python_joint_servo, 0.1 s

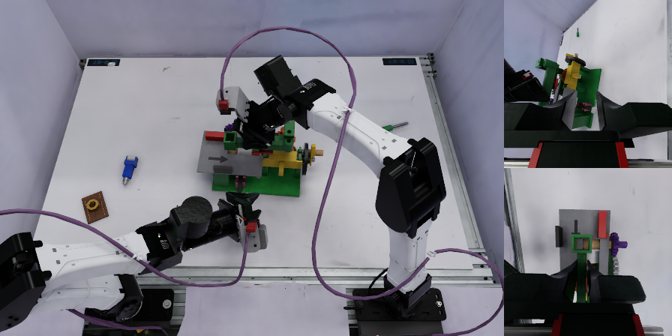R joints 37 111 100 -43 -31 -38, 345 39 178, 7 71 -70, 100 -10 0, 16. L joints -61 63 20 26 2 48, 195 11 153, 43 -85 -29, -71 -12 -69, 37. Camera -155 3 955, 48 2 -88, 0 -100 -2
right.servo_j([0.647, 1.945, 1.738, -0.750, -0.536, -0.658])
right.gripper.move(0.016)
left.servo_j([-1.060, 1.099, 0.356, 0.451, 0.034, 0.841])
left.gripper.move(0.037)

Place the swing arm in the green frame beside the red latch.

right.servo_j([0.640, 1.953, 1.748, -0.751, -0.539, -0.666])
right.gripper.move(0.000)
